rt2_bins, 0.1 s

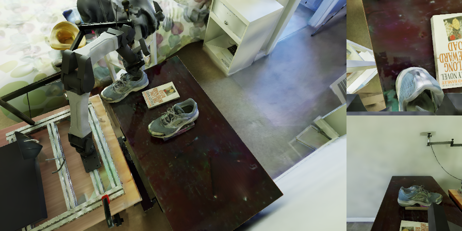R 345 280 86, 35 -7 -93, -15 -99 2, 39. Camera 234 -416 932, 20 40 -90, 90 -44 0

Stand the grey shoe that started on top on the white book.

0 128 128 128 128 128 128 114
